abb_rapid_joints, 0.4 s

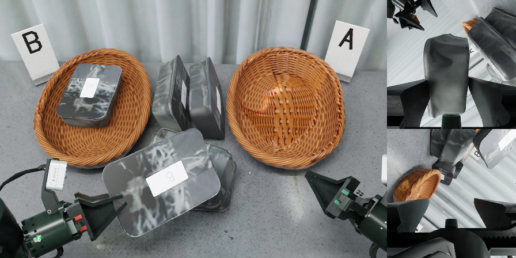R joints -9 64 25 19 -44 40, 328 -171 170, 77 59 -25, -21 59 78, 83. L joints 10 79 20 54 69 -45, 299 137 171, 51 -86 -1, 55 34 -77, 49. Camera -1 1 699, 64 5 -77, 4 -100 -3
T_ROB_R: MoveAbsJ [-8.9,63.9,25.1,19.5,-43.9,39.6], vmax, fine, tool0;
T_ROB_R: g_MoveTo 83.2;
T_ROB_L: MoveAbsJ [9.6,79.2,19.8,54.2,69.2,-44.9], vmax, fine, tool0;
T_ROB_L: g_MoveTo 48.6;

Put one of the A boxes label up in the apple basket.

T_ROB_R: MoveAbsJ [5.5,63.6,20.9,24.8,-27.3,34.2], vmax, fine, tool0;
T_ROB_R: g_MoveTo 83.6;
T_ROB_L: MoveAbsJ [10.6,82.7,26.7,48.5,61.0,-51.5], vmax, fine, tool0;
T_ROB_L: g_MoveTo 5.7;
